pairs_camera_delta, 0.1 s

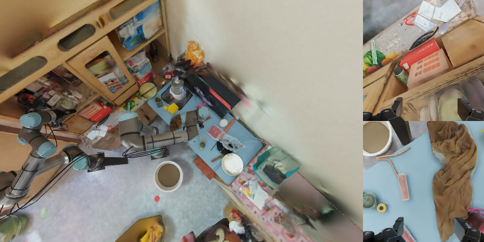R 155 10 1221, 2 23 97, -21 -95 23, 75. L -838 -71 1038, -9 -23 97, -98 18 -4, 80. Camera 1425, 0 -26 -96

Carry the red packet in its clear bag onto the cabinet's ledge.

R: position x=+96 y=+54 z=+40 rotation rx=-0.6 ry=+4.5 rz=+20.7 grip=-1 | L: position x=-5 y=-42 z=-25 rotation rx=+1.0 ry=-1.1 rz=-2.7 grip=-40
